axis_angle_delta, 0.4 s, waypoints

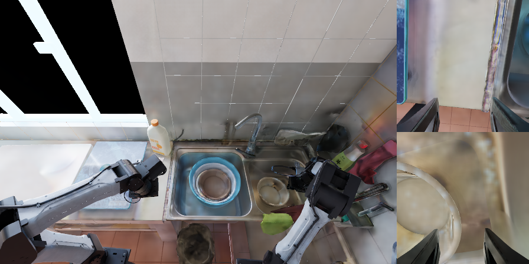R 370 -538 107, 14 5 -99, -16 -98 -8, 44. L 226 157 292, 27 6 -96, 18 -98 -1, 50. Camera -54 -65 964, 68 5 -73, 7 -100 0

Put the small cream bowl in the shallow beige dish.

right position: -1.5 1.2 -1.1; rotation: 0.68 0.73 0.07 4.4; gripper: 4.4
left position: 0.0 0.0 0.0; gripper: 5.0
